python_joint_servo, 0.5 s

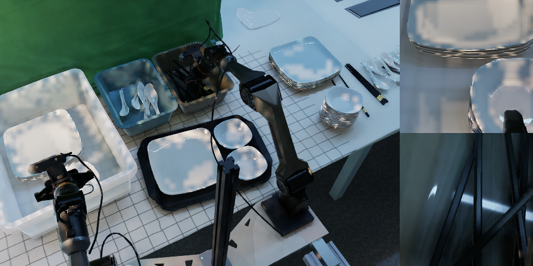R joints 3 131 -110 10 44 -16, 569 -247 72, 46 12 -88, 25 -97 0, 10. L joints -7 39 -37 11 41 -14, 237 300 239, 79 4 -62, 5 -100 0, 30. Camera -410 213 1142, 55 -27 -79, -44 -90 0
right.servo_j([0.046, 2.287, -1.921, 0.170, 0.776, -0.285])
right.gripper.move(0.010)
left.servo_j([-0.121, 0.688, -0.653, 0.191, 0.711, -0.250])
left.gripper.move(0.030)

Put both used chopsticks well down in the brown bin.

right.servo_j([0.041, 2.313, -1.877, 0.206, 0.668, -0.331])
right.gripper.move(0.004)
